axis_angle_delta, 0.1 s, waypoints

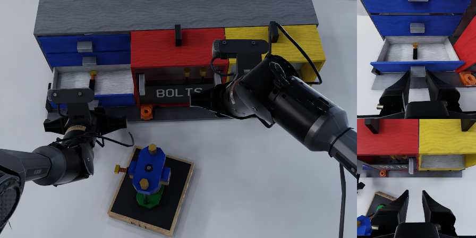R 351 -75 164, 42 7 -90, 6 -100 -5, 27. L 409 211 41, 82 5 -57, 6 -100 -1, 30. Camera -9 17 755, 48 0 -88, 1 -100 0

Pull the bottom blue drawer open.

right position: 0.0 0.0 -0.1; rotation: -0.86 0.40 0.32 0.5; gripper: 2.7
left position: -1.2 -0.1 0.0; rotation: 0.48 0.57 -0.66 0.9; gripper: 2.4
